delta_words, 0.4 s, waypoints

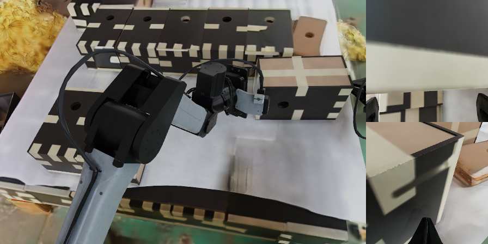R 371 583 504, -62 34 70, 73 -6 68, 0. L 120 575 524, 70 34 63, -5 90 -43, 88. Camera 659, -9 81 58, 99 11 0

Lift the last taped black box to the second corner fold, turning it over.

R left 3 down 7 near 4 tipnear 1 ccw 1 tipleft 1 L down 15 near 3 tipnear 1 ccw 1 tipleft 1 open 1
